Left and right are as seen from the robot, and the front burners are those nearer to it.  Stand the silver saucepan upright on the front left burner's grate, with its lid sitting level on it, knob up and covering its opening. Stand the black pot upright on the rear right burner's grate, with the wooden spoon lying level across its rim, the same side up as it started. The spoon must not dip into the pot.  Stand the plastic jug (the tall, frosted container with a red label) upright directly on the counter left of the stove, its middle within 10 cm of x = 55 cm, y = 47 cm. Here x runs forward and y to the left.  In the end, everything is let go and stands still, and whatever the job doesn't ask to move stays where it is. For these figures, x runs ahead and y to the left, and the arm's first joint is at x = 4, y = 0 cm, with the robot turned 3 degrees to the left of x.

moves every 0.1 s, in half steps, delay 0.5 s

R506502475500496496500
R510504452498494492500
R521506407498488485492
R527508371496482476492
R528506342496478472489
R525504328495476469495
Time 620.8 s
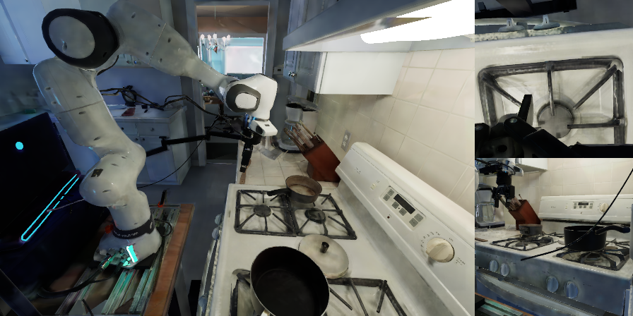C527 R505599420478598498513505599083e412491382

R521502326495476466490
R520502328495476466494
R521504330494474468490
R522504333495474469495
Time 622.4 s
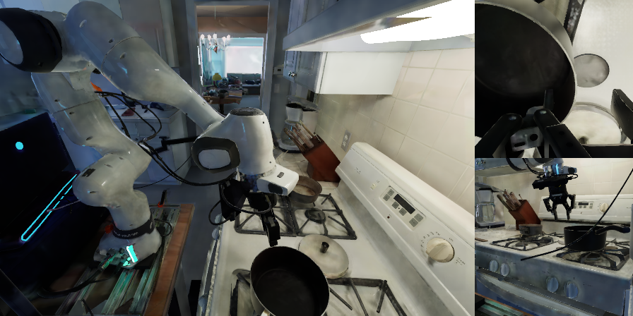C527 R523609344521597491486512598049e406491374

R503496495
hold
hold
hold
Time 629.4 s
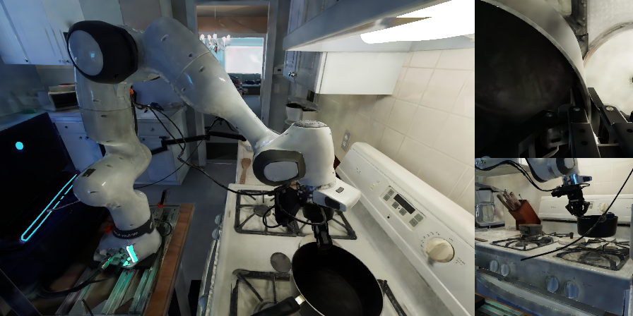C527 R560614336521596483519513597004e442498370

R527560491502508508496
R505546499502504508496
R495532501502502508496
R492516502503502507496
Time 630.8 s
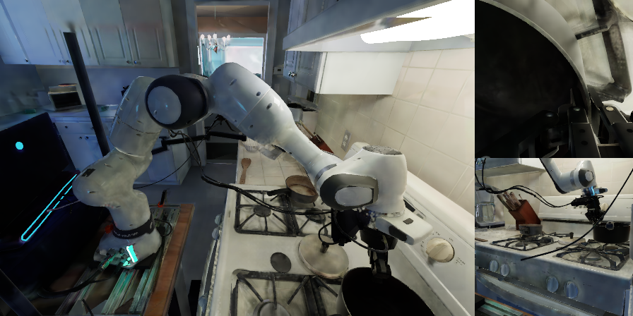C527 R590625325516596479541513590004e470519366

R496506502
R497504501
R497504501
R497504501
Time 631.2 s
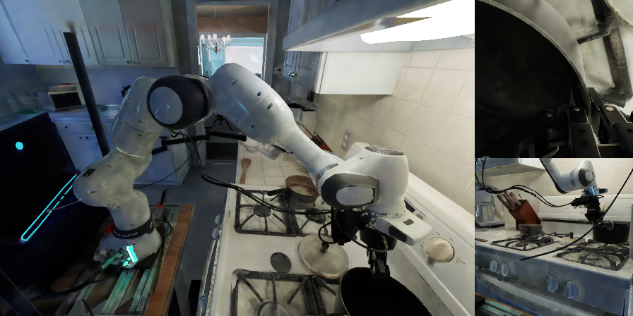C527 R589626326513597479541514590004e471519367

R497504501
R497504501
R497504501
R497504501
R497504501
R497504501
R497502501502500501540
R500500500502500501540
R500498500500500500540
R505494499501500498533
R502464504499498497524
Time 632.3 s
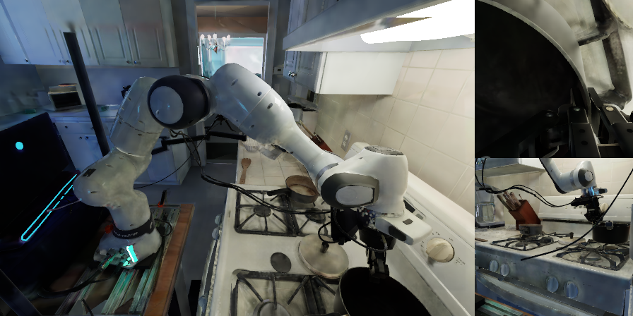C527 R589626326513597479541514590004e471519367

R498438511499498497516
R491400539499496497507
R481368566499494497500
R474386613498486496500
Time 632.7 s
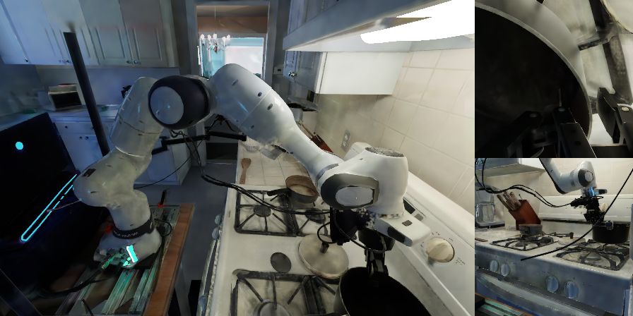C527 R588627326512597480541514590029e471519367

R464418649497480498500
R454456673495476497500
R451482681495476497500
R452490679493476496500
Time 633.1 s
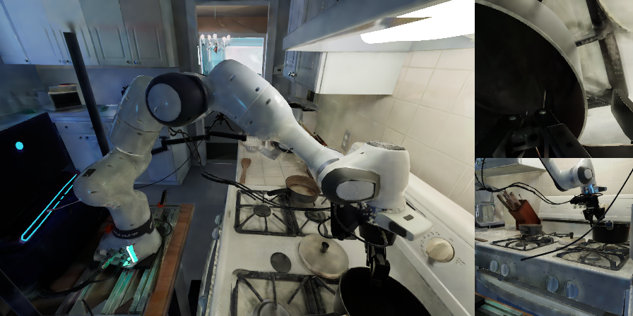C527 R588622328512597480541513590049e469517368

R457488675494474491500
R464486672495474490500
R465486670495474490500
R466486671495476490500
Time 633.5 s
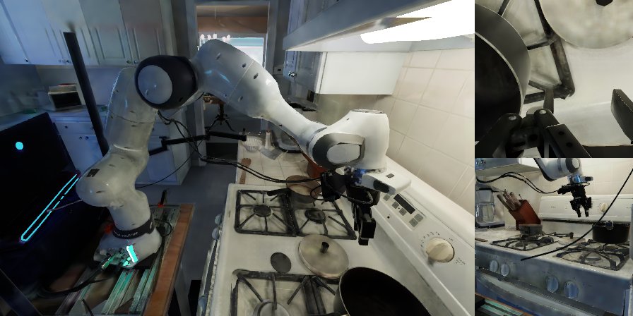C527 R585611353514597481530514594049e461510375

R469488671495476490500
R473490673496476488500
R474492674496476488500
R475494672497478489500
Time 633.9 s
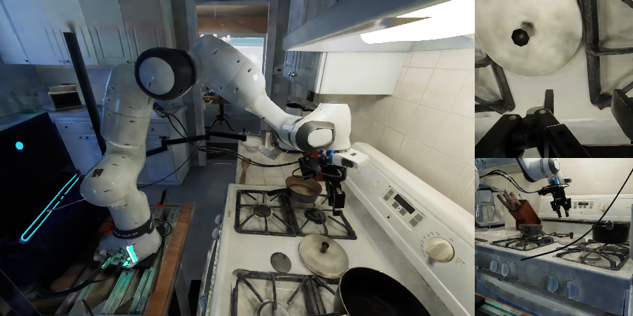C527 R581612377515597481519516597049e457506381

R479498674497478489500
R481502673497478489500
R488508675496480491500
R498520665496480491500
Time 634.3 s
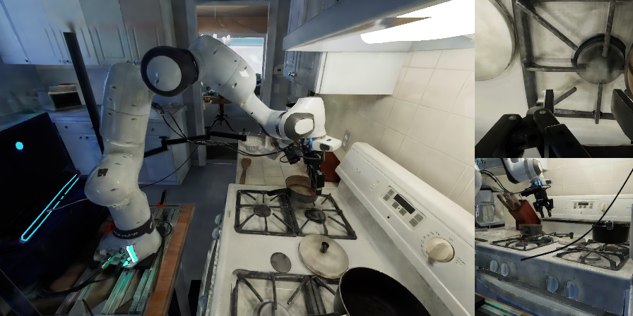C527 R576613404518597481507518598049e455505387

R509530655498482492500
R522544607497488493500
R533550565497494493500
R536534529499498495500
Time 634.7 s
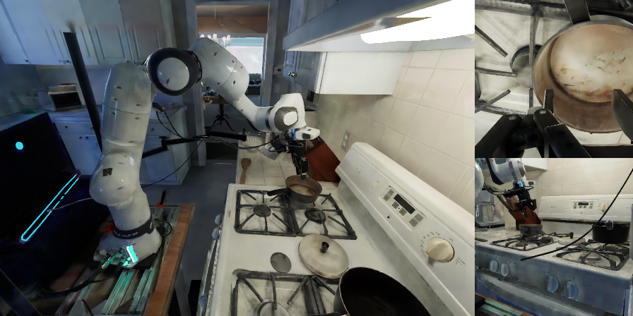C527 R570613431522596483496518598049e454506393

R536514515500500493500
R530496511501500491500
R526486511501498491500
R523484512501498491500
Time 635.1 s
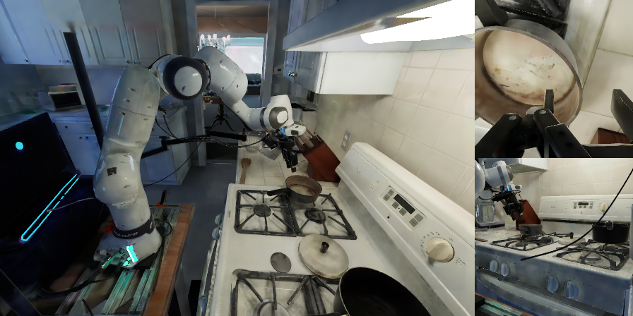C527 R566619452525596484487519597049e456510400

R522484511502500492500
R517490510502500492500
R511496509
R505500508
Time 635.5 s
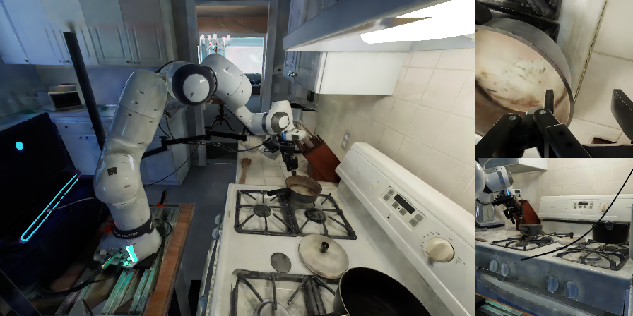C527 R568624453524596483487520597049e460514402

R501504505
hold
hold
hold
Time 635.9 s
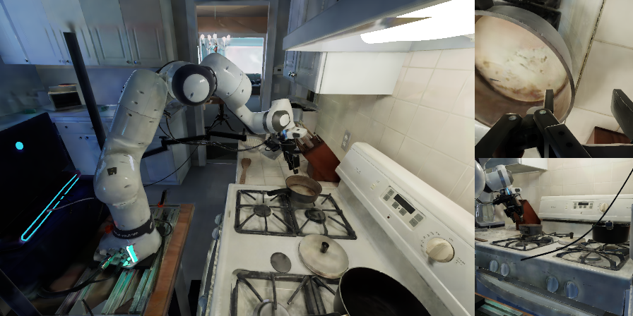C527 R571622454527595483488521597049e460514402

hold
hold
hold
R504514493
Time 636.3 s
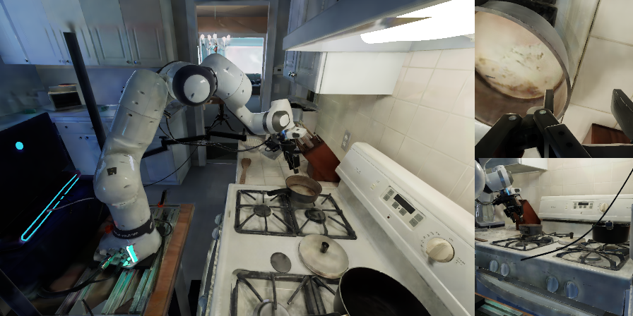C527 R571622454528595484488520597049e460514402

R512530488
R518548483
R524562480
R524560480
R524550484
R518532490498500499460
R514516497498500499460
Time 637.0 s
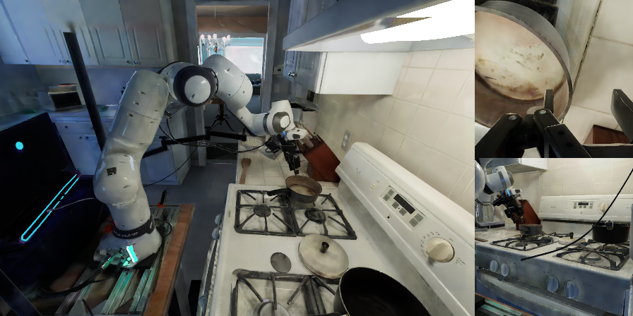C527 R572625453528595484488520597049e462515402

R510504499498500499460
R508498498498500499464
R507496497498500499473
R505498496498500499482
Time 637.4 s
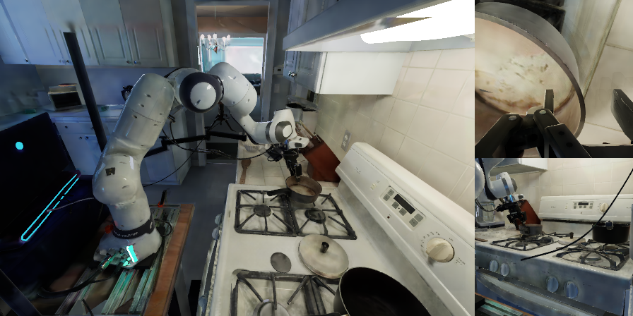C527 R574633451527595484487520597047e465518402

R504498498498500499492
hold
R502478497
R501460498
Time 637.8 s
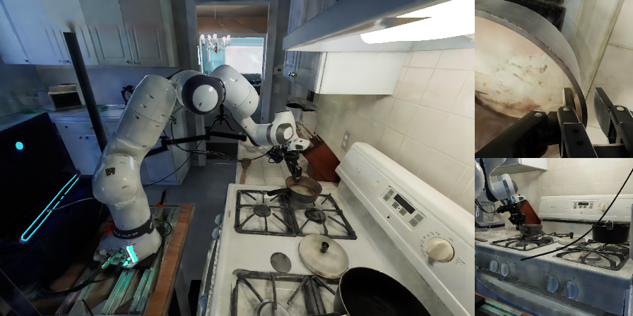C527 R575634451527595484488520597013e466520403

R501438498
R498418499
R491426495
R485440493
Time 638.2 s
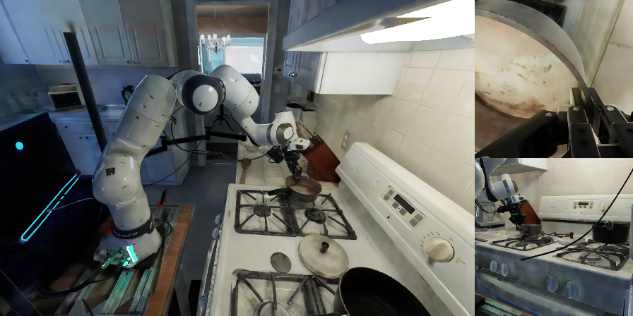C527 R575634451528595484488520597005e466520403

R480460495499498506496
R477472495499498506496
R477478495498498508496
R477478495499498506496
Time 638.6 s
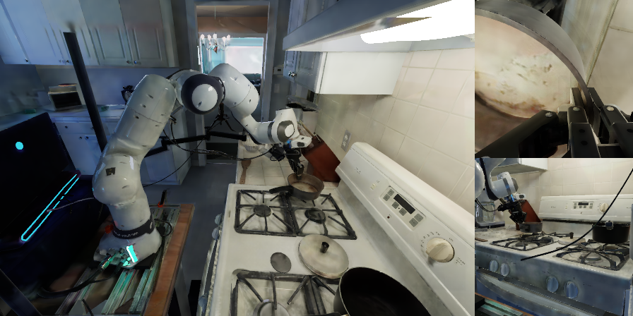C527 R578629451530594484489520597005e465519403

R481478496
R486482496
R489490495
R489500495
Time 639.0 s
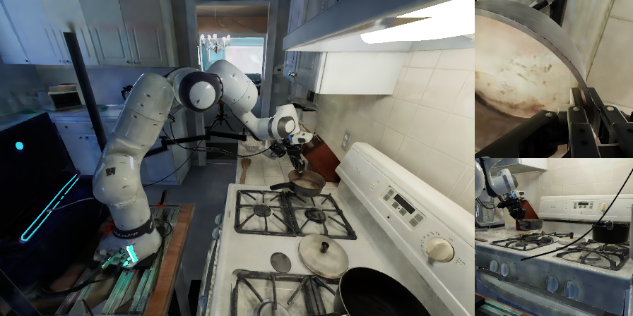C527 R578626451530594484489520597005e464518402

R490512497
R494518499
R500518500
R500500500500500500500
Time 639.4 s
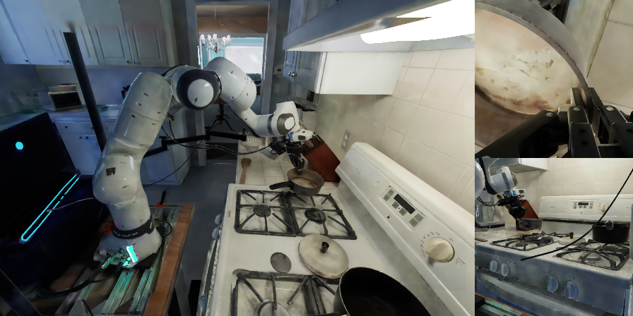C527 R577622451528595484488520597001e463516402

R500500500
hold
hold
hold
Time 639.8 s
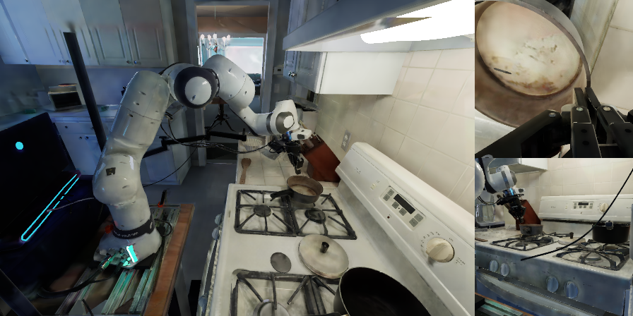C527 R575623450527595483487521597000e462515401

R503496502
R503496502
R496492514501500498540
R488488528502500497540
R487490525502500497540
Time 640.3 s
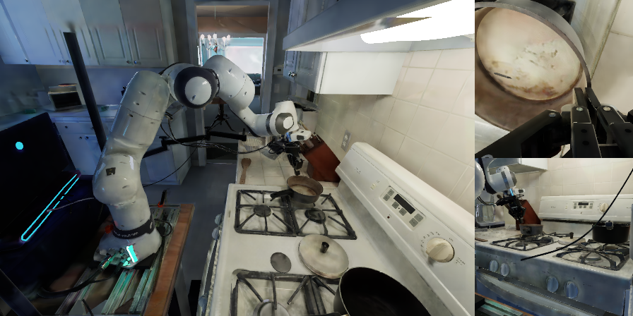C527 R574623450527595483487521597000e462515401

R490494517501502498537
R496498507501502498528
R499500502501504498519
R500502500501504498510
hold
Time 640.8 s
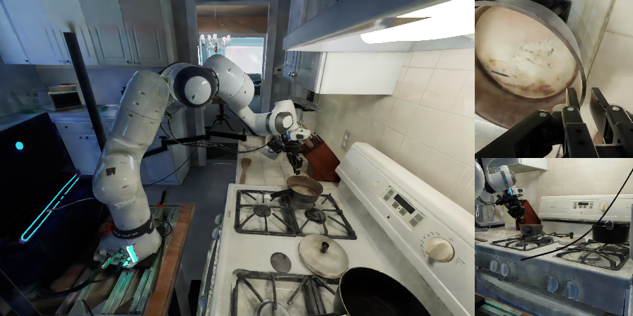C527 R574622452527595484486520597017e461515401

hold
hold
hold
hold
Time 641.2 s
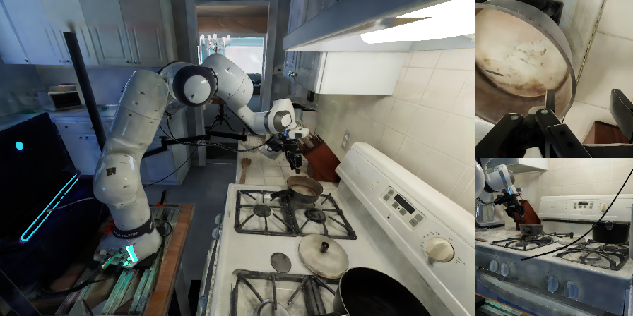C527 R573622453528595484486520597048e461514402

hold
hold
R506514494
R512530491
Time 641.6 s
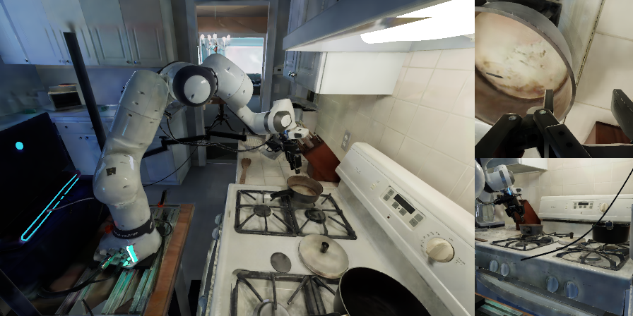C527 R572622453528595484488520597049e461514402

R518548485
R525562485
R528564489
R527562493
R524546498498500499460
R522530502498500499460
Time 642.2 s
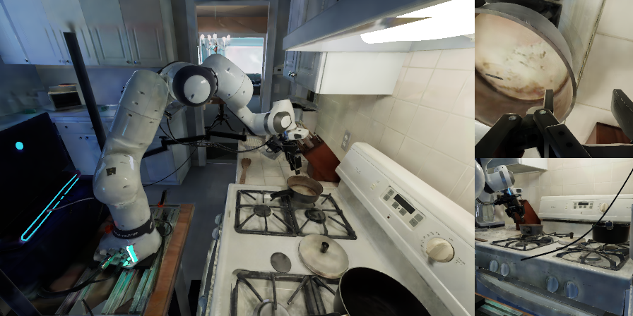C527 R572623453528595485488519597049e461514402

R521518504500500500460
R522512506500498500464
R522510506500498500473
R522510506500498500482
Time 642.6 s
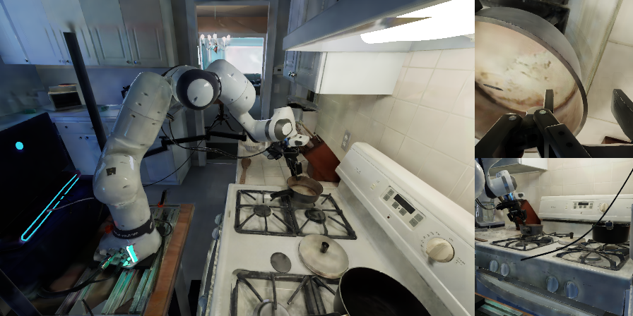C527 R574630450528595484488520597047e463517402

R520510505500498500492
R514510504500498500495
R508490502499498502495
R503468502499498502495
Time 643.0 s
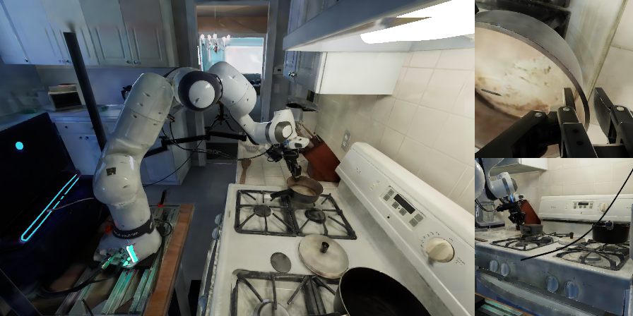C527 R574632450528595484488520597013e464518402

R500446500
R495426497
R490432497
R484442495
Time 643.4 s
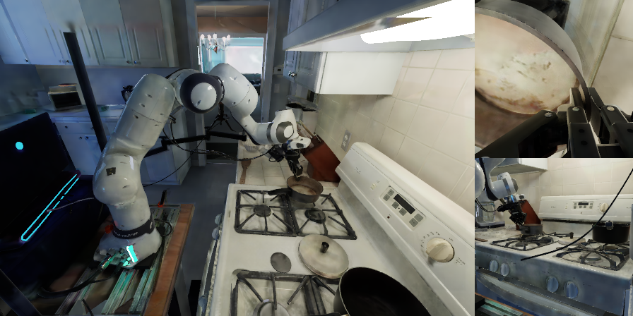C527 R576632450528595484488520597005e465519403

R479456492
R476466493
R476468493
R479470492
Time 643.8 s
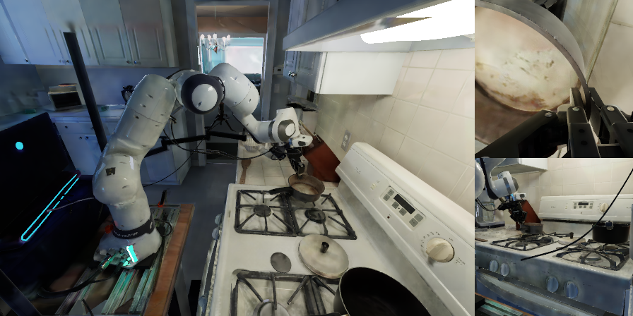C527 R579629451530594485488519597005e466519403

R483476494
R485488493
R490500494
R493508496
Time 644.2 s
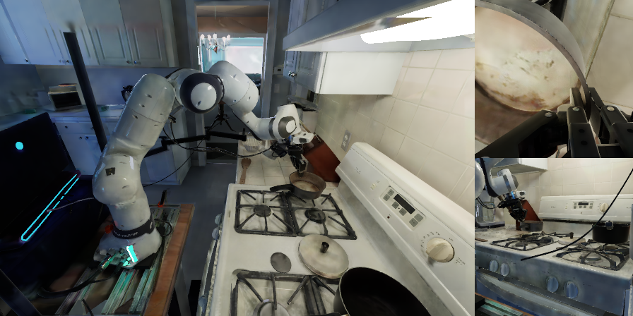C527 R579626451529594484488520597005e465518402

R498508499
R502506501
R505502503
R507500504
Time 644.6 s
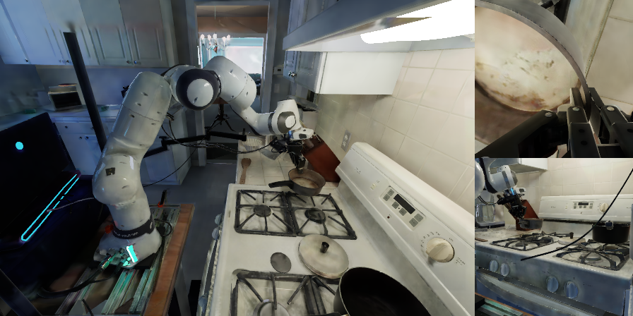C527 R577622451528595484487520597005e463516401

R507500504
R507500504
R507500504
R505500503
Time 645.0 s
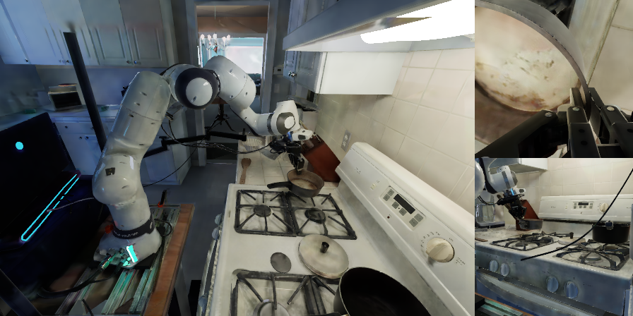C527 R576623450527595483487520597005e463516401

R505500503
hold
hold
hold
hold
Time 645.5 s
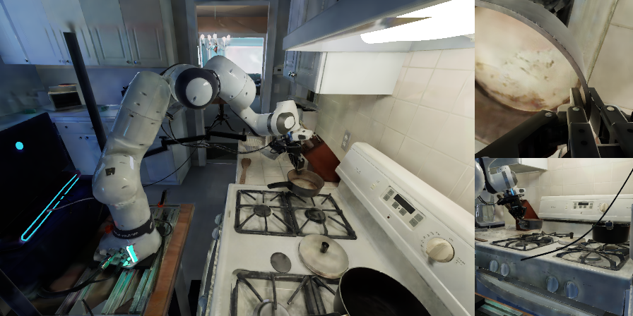C527 R576623450527595484487520597005e463516401

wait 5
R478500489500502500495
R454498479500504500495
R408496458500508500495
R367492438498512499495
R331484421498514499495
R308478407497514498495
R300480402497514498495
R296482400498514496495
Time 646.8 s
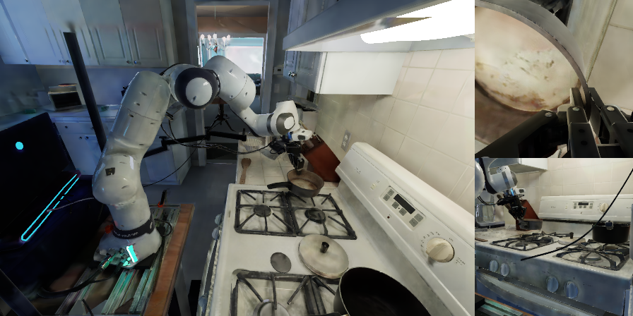C527 R575623450527595485488519597005e461514401

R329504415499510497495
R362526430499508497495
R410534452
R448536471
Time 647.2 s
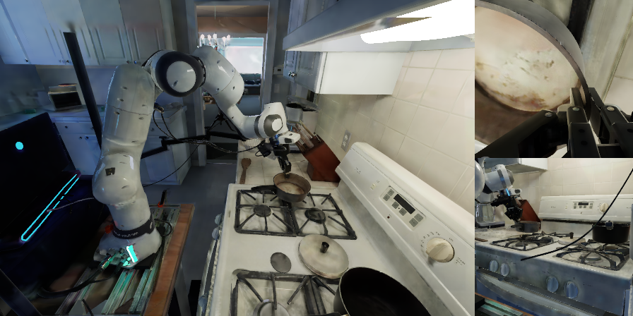C527 R557624443525595483494519598005e451506396

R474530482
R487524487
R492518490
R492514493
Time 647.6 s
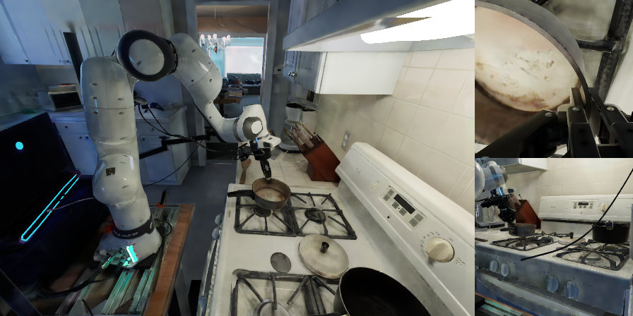C527 R535626433525595481499520598005e438497390

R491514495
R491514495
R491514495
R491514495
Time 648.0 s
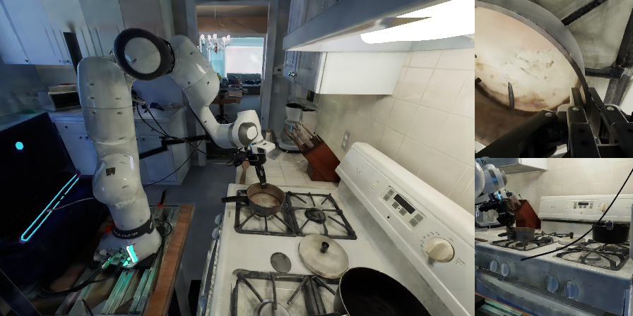C527 R531630431525595481499520598005e437497389

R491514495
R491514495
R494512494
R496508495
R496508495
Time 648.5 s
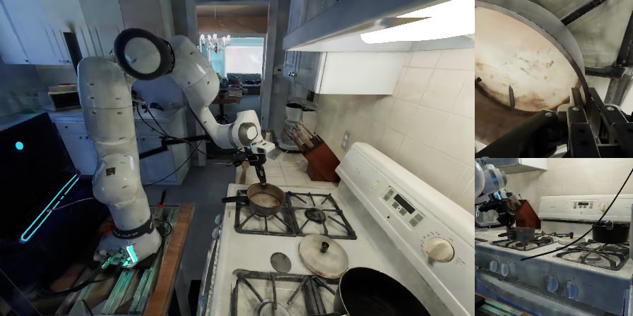C527 R532630430526595481500520598005e437497389

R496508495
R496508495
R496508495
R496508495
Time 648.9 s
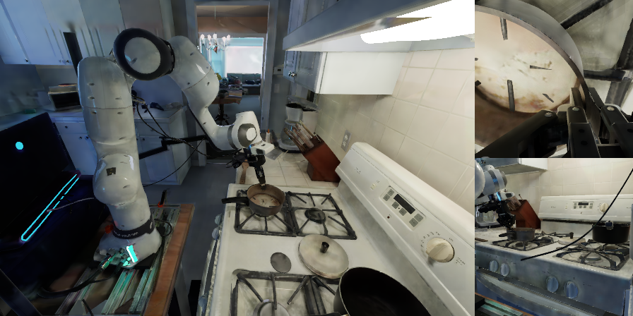C527 R531631430526595481500520598005e437497389

R496508495
R496508495
R496508495
R496508495
R498502499499500502540
R502498501499500502540
R502496501499500502540
R506488506500500500532
R499458513501500498523
R493432519501500498515
R497396498503498499506
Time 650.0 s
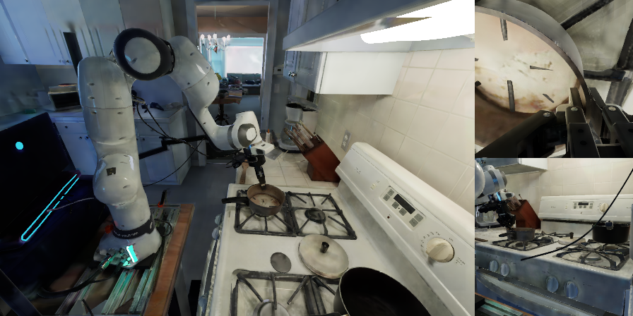C527 R531631430526595481500520598012e437497389

R502366473503496502500
R525382420504492505500
R549410377508490507500
R564446345509490508500
